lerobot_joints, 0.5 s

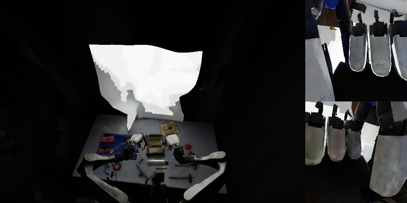R joints -48 -63 48 44 59 -89, 426 -111 78, 15 76 -63, -97 -1 -25, 15, tips 44 92 67, 46 51 73, 26 76 6, 41 75 -7, 54 72 -21. L joints 44 -64 56 -42 -42 67, 430 60 72, -4 -94 -34, 100 -4 1, 22, tips 45 -94 67, 45 -46 69, 25 -71 7, 30 -78 -18, 50 -69 -22. Camera -42 23 1209, 64 -3 -77, -3 -100 1
{"right_j1.pos": -47.7, "right_j2.pos": -63.0, "right_j3.pos": 48.0, "right_j4.pos": 43.5, "right_j5.pos": 58.6, "right_j6.pos": -88.8, "right_grip.pos": 15, "right_thumb_x.pos": 44.1, "right_thumb_y.pos": 92.3, "right_thumb_z.pos": 67.2, "right_index_x.pos": 46.4, "right_index_y.pos": 51.0, "right_index_z.pos": 73.3, "right_middle_x.pos": 26.0, "right_middle_y.pos": 75.7, "right_middle_z.pos": 6.5, "right_ring_x.pos": 40.7, "right_ring_y.pos": 74.6, "right_ring_z.pos": -7.5, "right_little_x.pos": 54.3, "right_little_y.pos": 72.2, "right_little_z.pos": -21.3, "left_j1.pos": 44.0, "left_j2.pos": -63.5, "left_j3.pos": 56.4, "left_j4.pos": -42.3, "left_j5.pos": -41.6, "left_j6.pos": 66.7, "left_grip.pos": 23, "left_thumb_x.pos": 45.4, "left_thumb_y.pos": -94.4, "left_thumb_z.pos": 67.0, "left_index_x.pos": 44.5, "left_index_y.pos": -46.2, "left_index_z.pos": 69.0, "left_middle_x.pos": 25.4, "left_middle_y.pos": -71.1, "left_middle_z.pos": 6.6, "left_ring_x.pos": 30.0, "left_ring_y.pos": -77.8, "left_ring_z.pos": -17.6, "left_little_x.pos": 50.4, "left_little_y.pos": -68.9, "left_little_z.pos": -21.7}

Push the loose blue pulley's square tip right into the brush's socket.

{"right_j1.pos": -48.1, "right_j2.pos": -63.3, "right_j3.pos": 48.2, "right_j4.pos": 43.6, "right_j5.pos": 59.3, "right_j6.pos": -88.0, "right_grip.pos": 0, "right_thumb_x.pos": 44.1, "right_thumb_y.pos": 92.7, "right_thumb_z.pos": 67.3, "right_index_x.pos": 46.4, "right_index_y.pos": 50.8, "right_index_z.pos": 73.4, "right_middle_x.pos": 26.0, "right_middle_y.pos": 75.7, "right_middle_z.pos": 6.5, "right_ring_x.pos": 40.7, "right_ring_y.pos": 74.6, "right_ring_z.pos": -7.5, "right_little_x.pos": 54.3, "right_little_y.pos": 72.2, "right_little_z.pos": -21.3, "left_j1.pos": 44.7, "left_j2.pos": -63.7, "left_j3.pos": 52.9, "left_j4.pos": -49.9, "left_j5.pos": -47.7, "left_j6.pos": 72.4, "left_grip.pos": 0, "left_thumb_x.pos": 45.4, "left_thumb_y.pos": -94.5, "left_thumb_z.pos": 67.0, "left_index_x.pos": 44.5, "left_index_y.pos": -46.2, "left_index_z.pos": 69.0, "left_middle_x.pos": 25.4, "left_middle_y.pos": -71.1, "left_middle_z.pos": 6.6, "left_ring_x.pos": 30.0, "left_ring_y.pos": -77.8, "left_ring_z.pos": -17.6, "left_little_x.pos": 50.4, "left_little_y.pos": -68.9, "left_little_z.pos": -21.7}
